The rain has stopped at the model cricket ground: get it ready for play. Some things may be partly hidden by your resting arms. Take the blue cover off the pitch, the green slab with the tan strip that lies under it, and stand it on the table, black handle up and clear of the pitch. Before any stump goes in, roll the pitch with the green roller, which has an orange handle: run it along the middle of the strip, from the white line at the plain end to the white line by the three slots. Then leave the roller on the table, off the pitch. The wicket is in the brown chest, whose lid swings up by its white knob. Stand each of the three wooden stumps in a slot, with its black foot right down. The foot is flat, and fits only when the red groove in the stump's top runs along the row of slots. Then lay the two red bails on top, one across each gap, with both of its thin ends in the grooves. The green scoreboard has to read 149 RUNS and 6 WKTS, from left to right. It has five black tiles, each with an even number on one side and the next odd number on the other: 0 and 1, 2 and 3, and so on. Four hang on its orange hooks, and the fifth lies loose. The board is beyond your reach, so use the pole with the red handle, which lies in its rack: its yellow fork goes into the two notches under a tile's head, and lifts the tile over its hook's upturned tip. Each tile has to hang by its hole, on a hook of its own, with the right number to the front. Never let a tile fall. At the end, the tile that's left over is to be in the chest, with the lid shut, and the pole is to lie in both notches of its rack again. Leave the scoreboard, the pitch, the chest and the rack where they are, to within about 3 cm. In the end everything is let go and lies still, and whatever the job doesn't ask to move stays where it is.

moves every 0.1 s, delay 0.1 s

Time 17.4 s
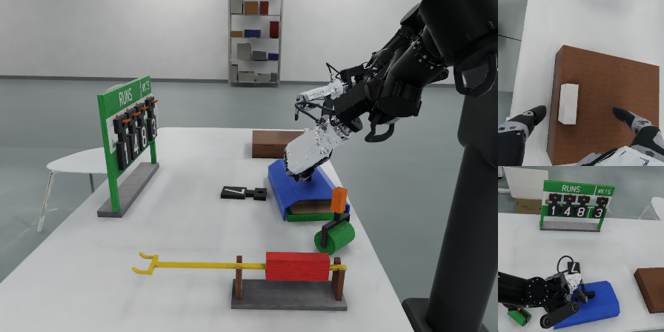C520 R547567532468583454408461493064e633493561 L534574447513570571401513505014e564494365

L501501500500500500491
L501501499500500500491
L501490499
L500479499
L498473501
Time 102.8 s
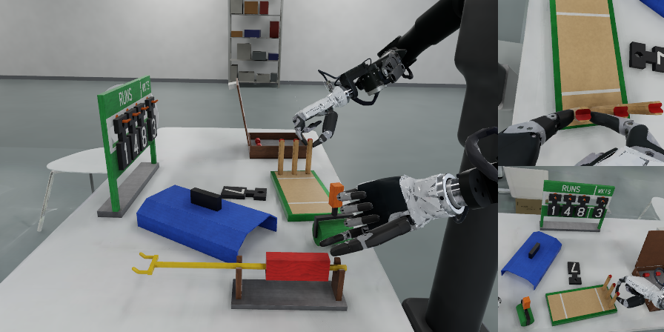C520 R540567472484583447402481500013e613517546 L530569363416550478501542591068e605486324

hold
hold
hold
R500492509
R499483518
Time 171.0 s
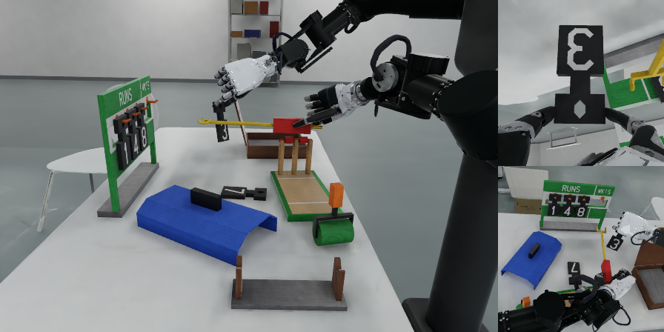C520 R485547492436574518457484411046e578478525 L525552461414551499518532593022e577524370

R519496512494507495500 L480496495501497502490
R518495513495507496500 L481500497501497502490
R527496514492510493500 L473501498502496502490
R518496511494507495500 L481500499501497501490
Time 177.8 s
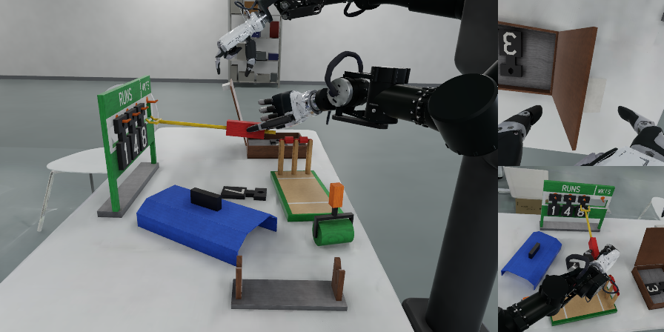C520 R489530530493599491402491480073e582471532 L500554458411545491503527596021e577526378

hold
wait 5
R498514500
R497527500
R504528500500499499500
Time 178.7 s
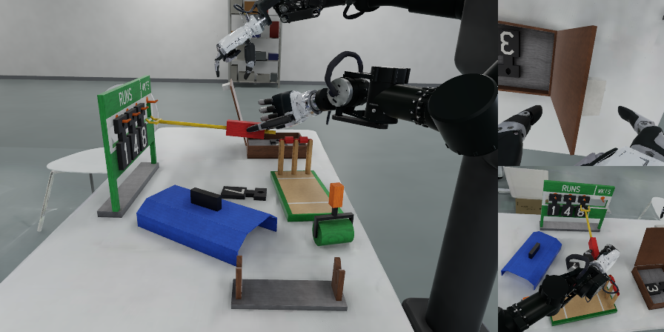C520 R489537530493599492403491479073e583473533 L500554458411545491503527596021e577526378

R510521500499499498500
R521505503498501496500
R530492504498501495500
R518487505
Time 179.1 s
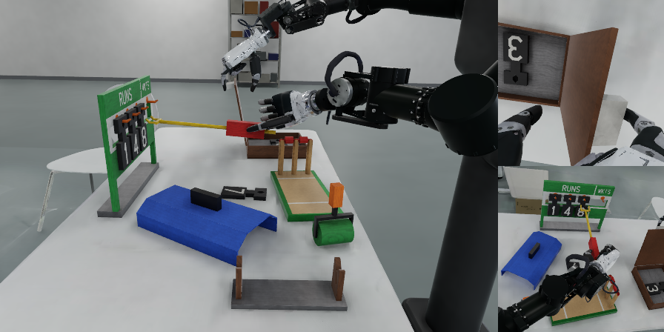C520 R497540529499599489402497479073e585472536 L500554458411545491503527596021e577526378

R518489506498501498500
R528491503496500495500
R534490505495501494500
R534492505495501494500
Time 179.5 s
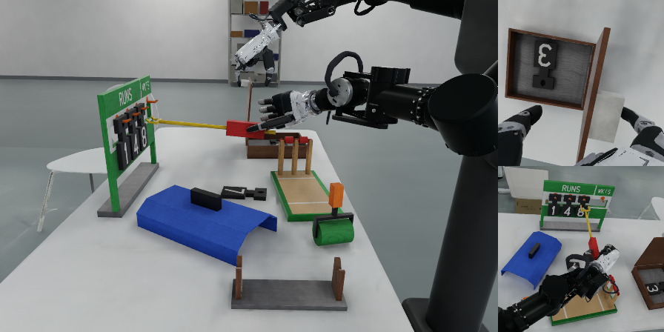C520 R508537530506599485402503478073e593466543 L500554458411545491503527596021e577526378

R534496505493502494500
R534500505492502493500
R520500505496501496500
R516502504495501494500
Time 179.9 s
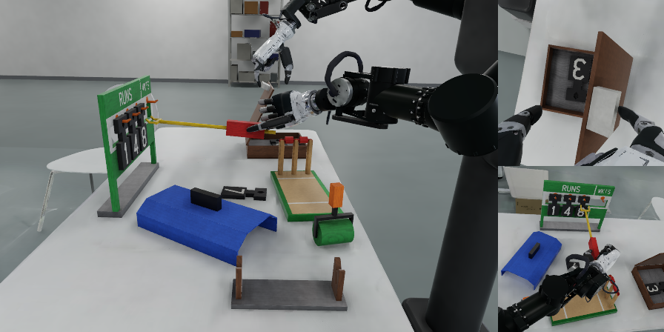C520 R520537531515596476403510479073e600464549 L500554458411545491503527596021e577526378

R524506502491502491500
R525511504490504489495
R523513504490504487495
R508514501494505488493
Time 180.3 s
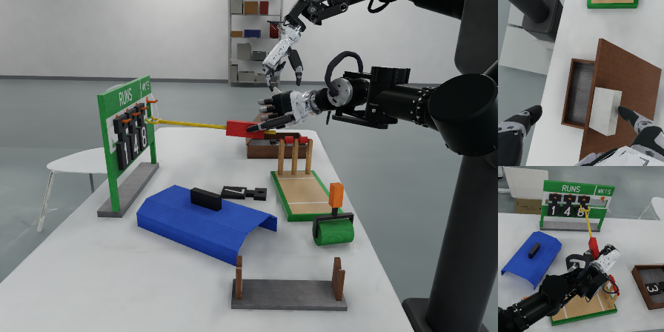C520 R531540532529588462405523480073e600466549 L500554458411545491503527596021e577526378

R494514497497506489493
R489514493498506489493
R489515493499506490493
R494509495500503494493
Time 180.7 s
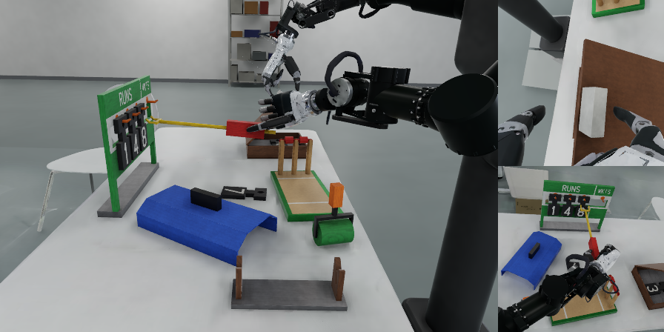C520 R528545530539581456408538489062e593470545 L500554458411545491503527596021e577526378

R498504498500501498493
R499500500500500500493
R499500501500500500493
R499500501500500501493
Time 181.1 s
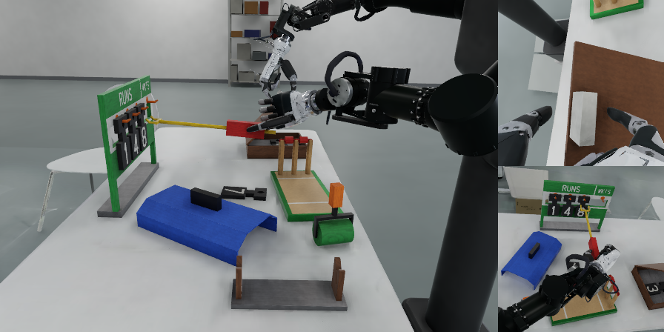C520 R527546529540580456409540489050e590472542 L500554458411545491503527596021e577526378

R500500501500501500493
R500499501500501500493
R499499500500500501493
R499499500500500501493
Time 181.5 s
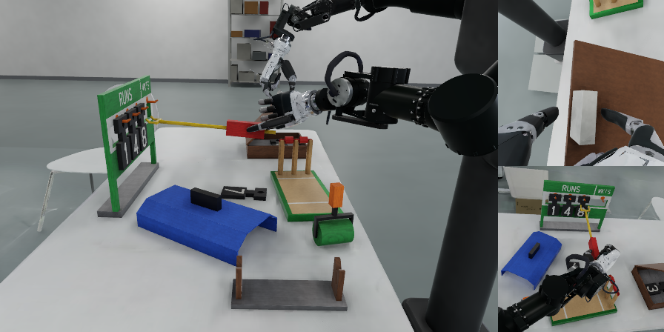C520 R527546530540580456409539489038e590472542 L500554458411545491503527596021e577526378

R500500500500500500493
R500500500500500500493
R500500500500500500493
R500500499500500500493
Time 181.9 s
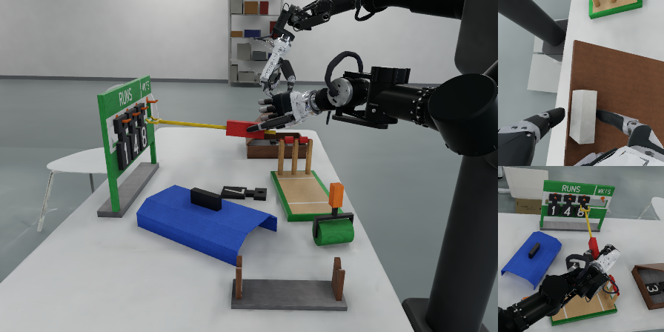C520 R527546530540581456409539489025e590472543 L500554458411545491503527596021e577526378

R500500499500500500493
R500500500500500500493
R500500500500500500494
R500500500500500500495
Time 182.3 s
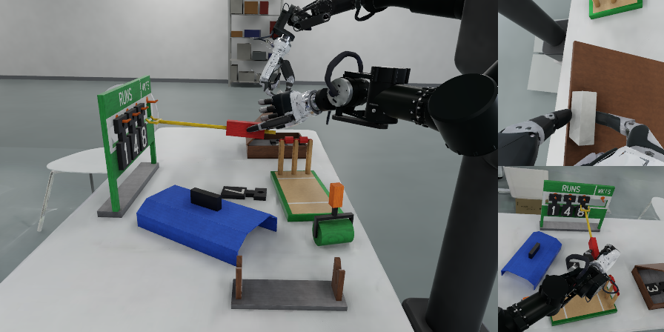C520 R527546530540581456409539489015e590472543 L500554458411545491503527596021e577526378

R500500500500500500495
R500500500500500500495
R500500500500500500495
R508507501500500507507
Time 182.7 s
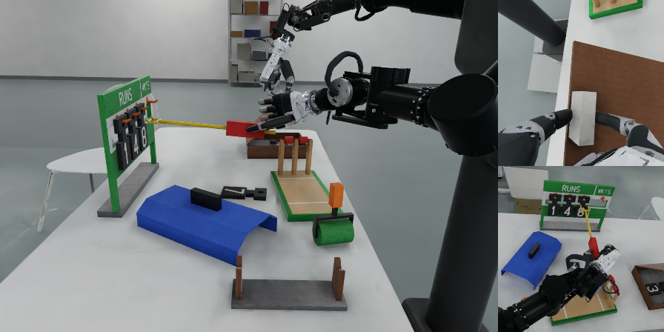C520 R527546530540581456409539489015e593471545 L500554458411545491503527596021e577526378

R516515501499500515500
R521517503498501516500
R521518503498501516500
R519520503499501516500
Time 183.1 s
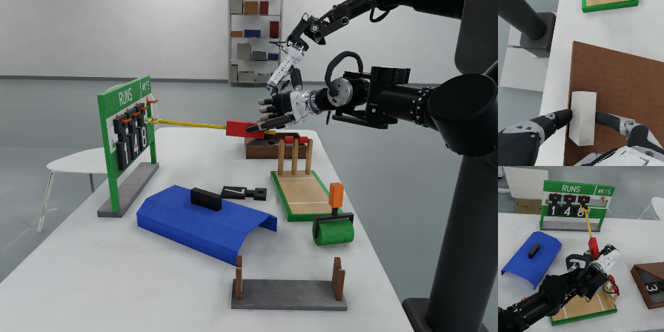C520 R534555530517588455402513488015e605471553 L500554458411545491503527596021e577526378

R518521503499501516500
R517523503499501516500
R516524502499500516500
R515526501499500515500
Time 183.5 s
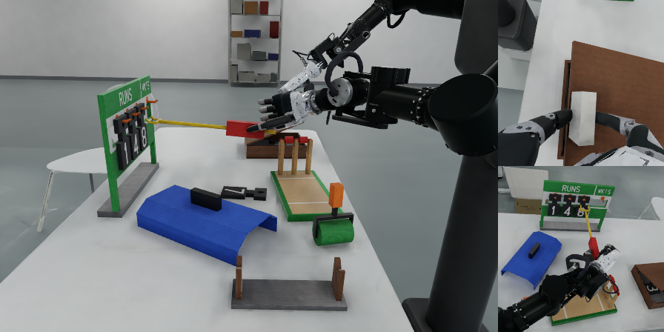C520 R539564530494589454402487488015e611477557 L500554458411545491503527596021e577526378

R514527500499500515500
R513528500499500515500
R511528499499500514500
R507521498499500510500e507532500
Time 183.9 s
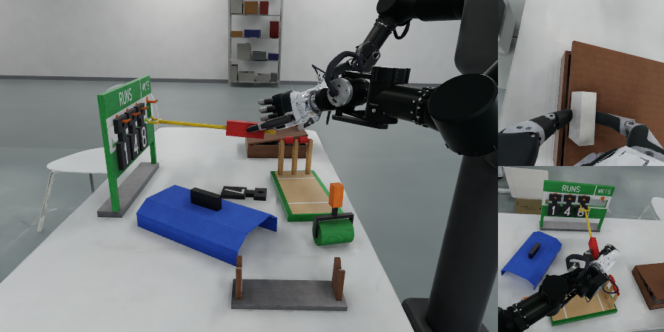C520 R542573531475585454406466489015e613485557 L500554458411545491503527596021e577526378

R505515498499500506500e516527502
R505509500499500502540
R505506501500501499540
R502502500500500499521
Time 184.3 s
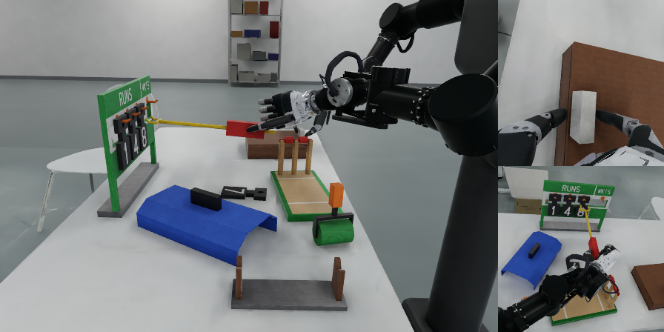C520 R543576531471583453408462489041e615493558 L500554458411545491503527596021e577526378

R501500499500500500507
R500500501500500500505
hold
hold
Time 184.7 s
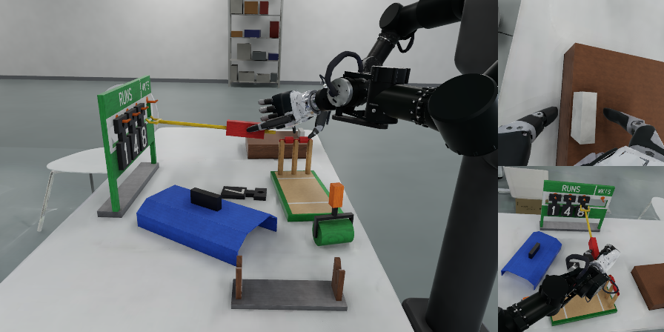C520 R544576531471583453408462488045e616492558 L500554458411545491503527596021e577526378

hold
R500478500
R500455500
R498466503
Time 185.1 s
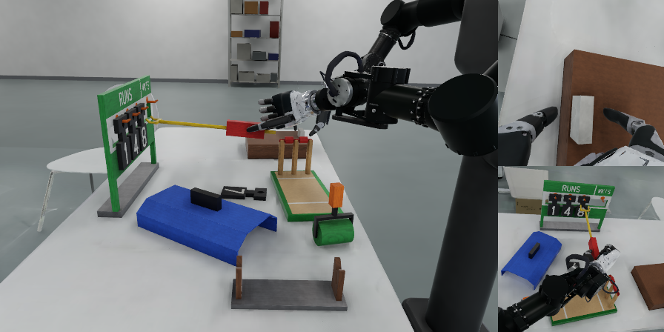C520 R544568529473583452408463488045e617488559 L500554458411545491503527596021e577526378

R498488504
hold
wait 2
L497501500503499499490
L494501500505499498490
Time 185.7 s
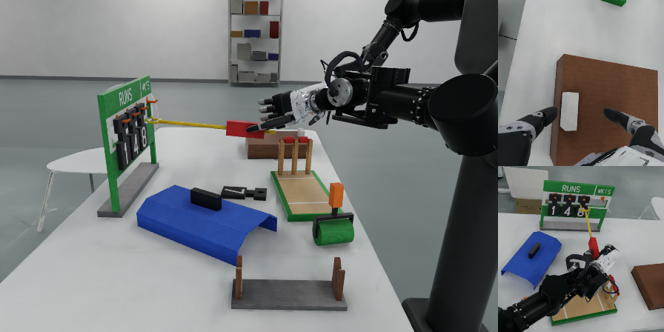C520 R544565530471583453408462489045e619484560 L499554458411545491503526597021e577526378

L490501500503499498490
L487500501
L486497502
L487497502
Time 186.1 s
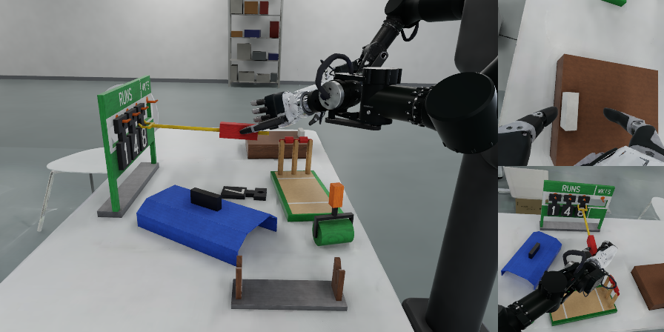C520 R544565530471583453408462489045e619484560 L495555458412547491503523597021e576525380

L490498501
L495492502
L498486502
L499486501e501501500
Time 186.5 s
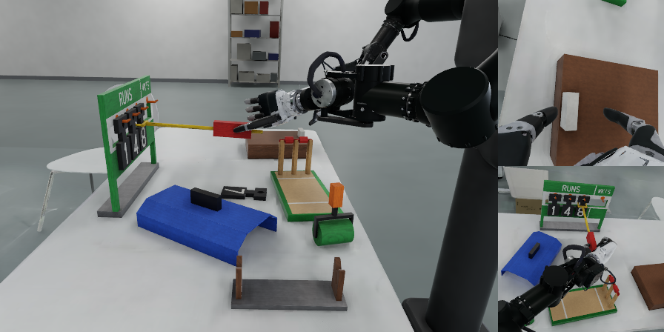C520 R544565530471583453408462489045e619484560 L492551458412547491502523597021e575524381

L499490499e502502500
L502498501
hold
hold
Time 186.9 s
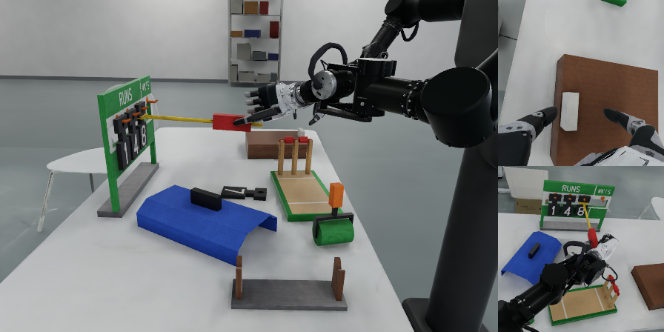C520 R544565530471583453408462489045e619484560 L492550458412547491503523597021e576524381

hold
L506498500
L512497500501500500490
L515498499
L516499498
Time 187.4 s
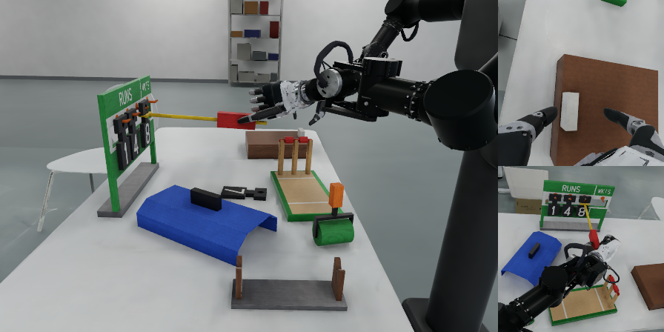C520 R544565530471583453408462489045e620484560 L496549458412547492503522598021e577525379

Re507504501 L521499498
Re508505502 L525499497
R504504503 L528498491500504500490
L530495485500507500490
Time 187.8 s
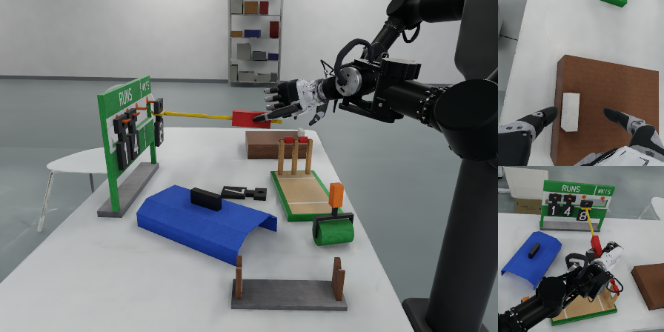C520 R544566530472583453408463489045e621484560 L506547458412547495505521598021e580528374

R498498500 L527496481500506499490
R500496496502495501500 L527496481499507499490
R502494492505491501500 L529495480499508499490
R501491491506490502500e507499501 L528495480500507500490
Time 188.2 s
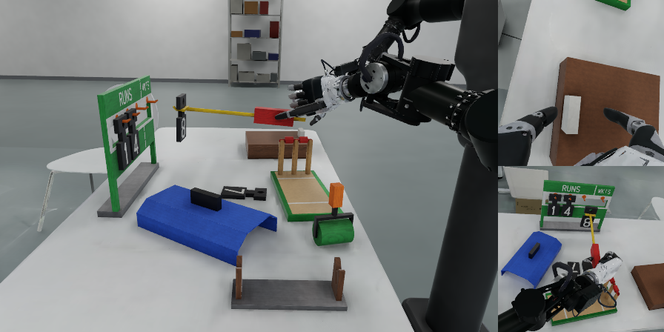C520 R544563528474585454410461478045e622484560 L520543451412547506518521596021e586527360

R500490490505490502500e508500501 L528495479499507500490
R505495492505490501500 L529495479499507499490
R503493491505490502500 L529495480499507499490
R501491491505490502500 L529495481499508500490
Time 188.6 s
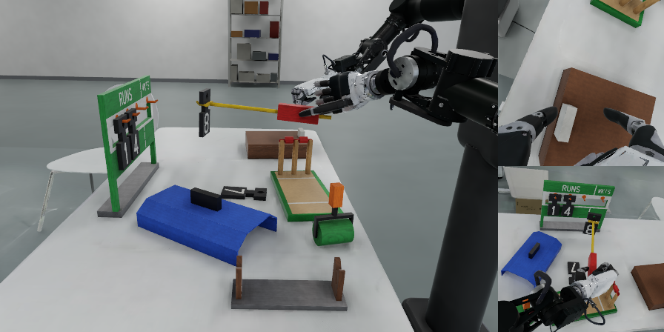C520 R546561524480588457416462462045e622483561 L533540444414548516529521593021e592523348

R501490490505489502500 L530495482499509500490
R500490490505489502500 L530496482499508499490
R500490490506489502500 L531496486499509499490
R500489490506489503500 L533497490499511500490
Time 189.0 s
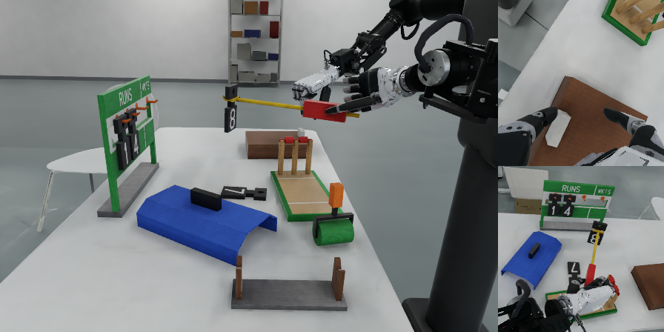C520 R547558520484591461423464448045e622481560 L545538439417548526540521589021e598518339

R499489491505490503500 L531497491499511500490
R500490490506489502500 L532498495499512499490
R501489488506487502500 L533499499499513500490
R499490490505490502500 L525499500500510500490
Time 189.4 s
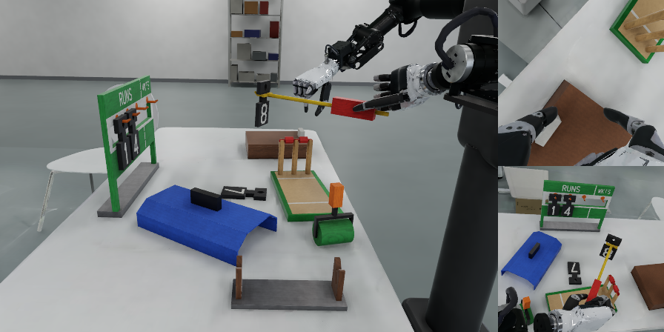C520 R548554516488593466434467433045e621479560 L559536439423548541556522580021e602512332

R499490490506490503500 L526500501500512499490
R501488487507487503500 L532501503499515499490
R500490491504491502500 L522501501499510500490
R499490490504490502500 L520502499500510500490
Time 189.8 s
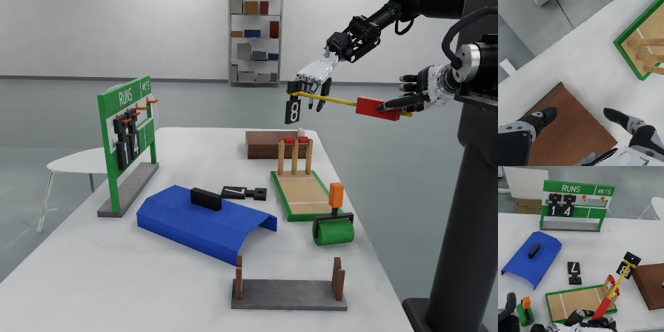C520 R549550511491596472448471420045e619477560 L571536440433549556571521567021e604507329

R502490486507485502500 L527505497499515499490
R500487484508484504500 L525511490498517499490
R500487483508484504500 L521514486498517499490
R501487483508484503500 L515522488498511499490e496487497
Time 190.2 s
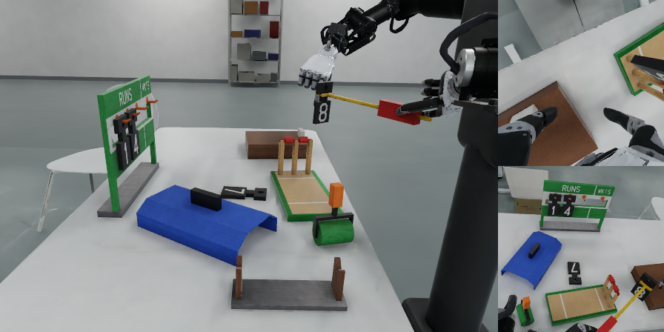C520 R550547506493598480466479408045e616475558 L581540437447550569584521549021e605504328

R501487482508484503500 L511526492498506499490e494493499
R500486482508484504495 L503523496
R497481480507483506495 L504524500
R497483478507482506500 L504514502
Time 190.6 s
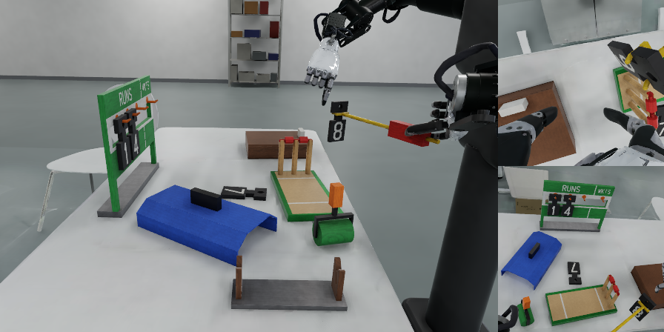C520 R553544500495599490488489401045e608466553 L584551435451552570587523544021e604503328

R498485478508482505500 L503503502e490493501
R501488477508482504500 Le486487500
R502489476508482505500 L493497499
R504492478508484504500 L497499500
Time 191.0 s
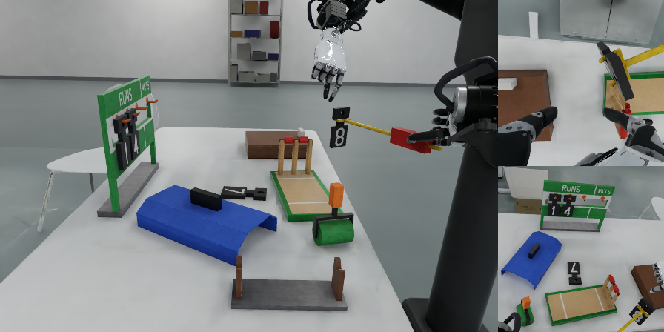C520 R553540492490600499513500401045e600455544 L585551436451552570587521544021e602502328

R505496482506487502500
R503497485505489502500 Le489489501
R501498490503493501500 Le487487501
R502499492502494501500 L492496499
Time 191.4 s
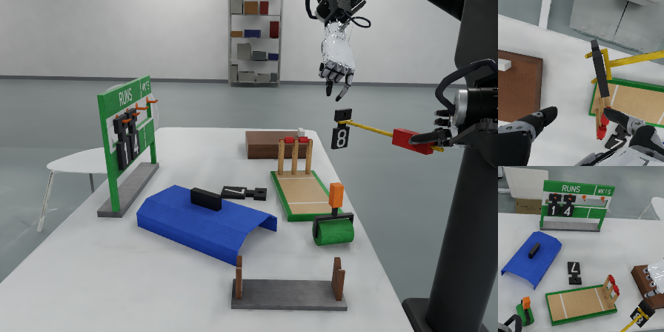C520 R555538487488599505526508404045e596450537 L585551436451552570587522544021e600501328

R502499491503494501500
R502499490502494501500 L502502499
R502499492502495501500 L502501500
R502500493502495501500 Le489489502
